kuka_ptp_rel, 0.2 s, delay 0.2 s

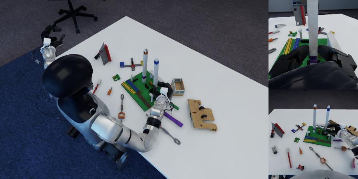R joints -24 -34 18 1 32 33 -8, 371 -84 80, 20 96 -17, 98 -21 -1, 16, tips -12 74 127, -12 97 125, -49 43 59. L joints 5 34 63 -22 -8 32 2, 202 440 254, 99 -11 1, 8 82 56, 21, tips 7 67 126, 8 96 132, 46 40 57. Camera -106 -358 794, 43 39 -81, 67 -74 0

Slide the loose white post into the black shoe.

R: PTP_REL {A1 -0.17, A2 0.07, A3 0.13, A4 -0.05, A5 -0.08, A6 0.24, A7 -0.15}
R: GRIP(0.0)
L: GRIP(27.3)
